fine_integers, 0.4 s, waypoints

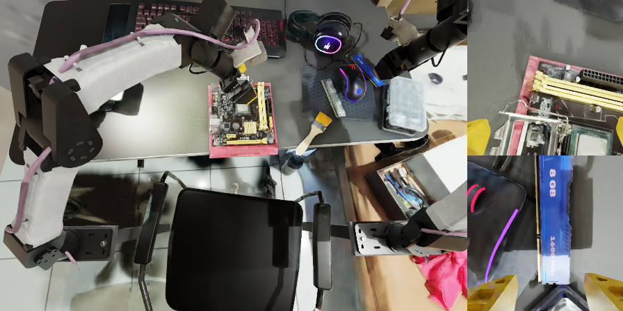R 456 -445 56, 21 12 -97, 49 -87 -1, 50. L 416 -44 61, 7 -66 -75, -96 -24 12, 94. Camera 58 2 552, 28 -1 -96, -2 -100 0
45558,-44513,5570,-29515,-7789,-3613,4990,41566,-4403,6129,20331,-15047,6531,9440

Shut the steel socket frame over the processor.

46318,-44594,2097,-29624,-7644,-3866,4872,40896,-4183,5079,20692,-14842,6436,9440
